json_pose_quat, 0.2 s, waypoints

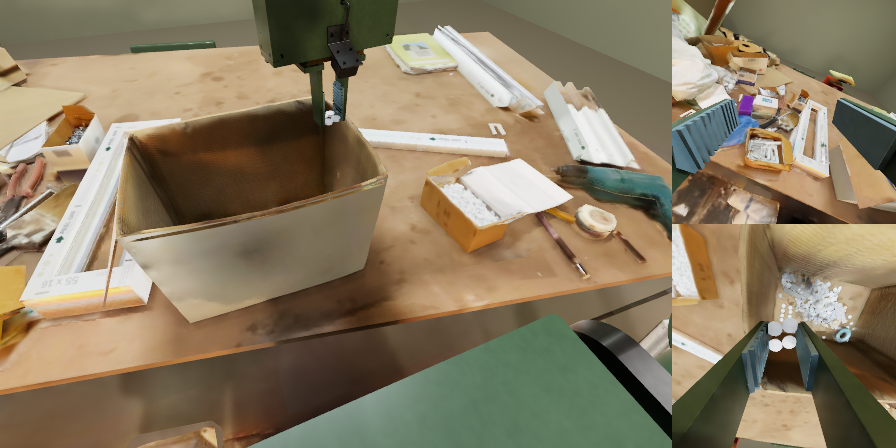R 514 -161 267, 0 0 -100, -13 99 0, 24. L 419 472 391, 93 -1 -36, 11 -94 31, 86. Base. Head -21 49. Camera 135 -21 493, 61 -25 -75, -36 -93 1
{"right": {"position": [0.514, -0.161, 0.267], "rotation": [0.001, -0.064, 0.998, 0.000], "gripper": 0.024}, "left": {"position": [0.419, 0.472, 0.391], "rotation": [0.097, 0.813, 0.136, 0.558], "gripper": 0.086}, "base": [0.000, 0.000, 0.000], "head": [-0.360, 0.848]}

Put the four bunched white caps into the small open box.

{"right": {"position": [0.498, -0.201, 0.281], "rotation": [0.002, -0.062, 0.998, 0.001], "gripper": 0.022}, "head": [-0.360, 0.846]}
